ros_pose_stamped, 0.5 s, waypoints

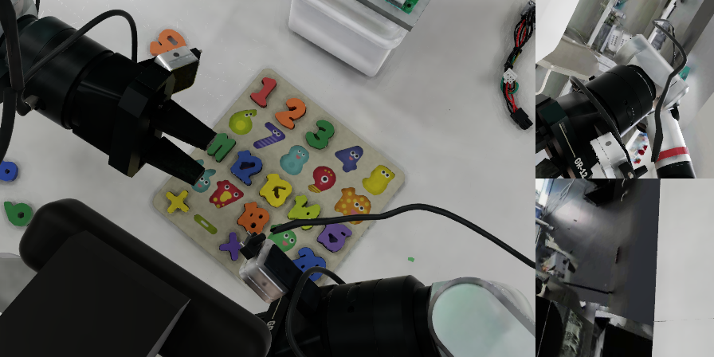R 95 -41 137, -57 68 -47, 71 10 -70, 31. L 226 89 195, 1 -100 0, 52 1 86, 42. Camera 148 -45 826, 15 10 -98, 54 -84 0
right_pose: {position: {x: 0.0952, y: -0.0407, z: 0.1367}, orientation: {x: -0.669, y: -0.536, z: 0.012, w: 0.514}}
right_gripper: {position: 0.0313}
left_pose: {position: {x: 0.2259, y: 0.0894, z: 0.1955}, orientation: {x: 0.680, y: 0.193, z: -0.187, w: 0.682}}
left_gripper: {position: 0.0419}

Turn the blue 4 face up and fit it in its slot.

right_pose: {position: {x: 0.1741, y: 0.0063, z: 0.1825}, orientation: {x: -0.636, y: -0.391, z: -0.185, w: 0.639}}
right_gripper: {position: 0.0202}
left_pose: {position: {x: 0.2258, y: 0.0893, z: 0.1952}, orientation: {x: 0.680, y: 0.193, z: -0.186, w: 0.682}}
left_gripper: {position: 0.0414}
